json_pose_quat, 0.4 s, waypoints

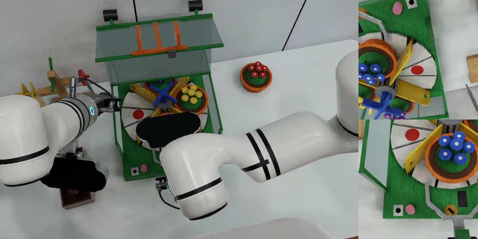R 291 1 83, 28 2 -96, 0 -100 -2, 18. L 455 116 185, 59 -19 -79, 30 95 0, 0. Camera 103 35 782, 42 -8 -90, -19 -98 0
{"right": {"position": [0.291, 0.001, 0.083], "rotation": [0.008, -0.990, 0.003, -0.140], "gripper": 0.018}, "left": {"position": [0.455, 0.116, 0.185], "rotation": [0.323, 0.143, 0.934, -0.050], "gripper": 0.000}}

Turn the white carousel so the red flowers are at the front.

{"right": {"position": [0.284, -0.009, 0.128], "rotation": [0.018, -0.990, 0.007, -0.141], "gripper": 0.000}, "left": {"position": [0.466, 0.061, 0.169], "rotation": [0.323, 0.142, 0.934, -0.047]}}
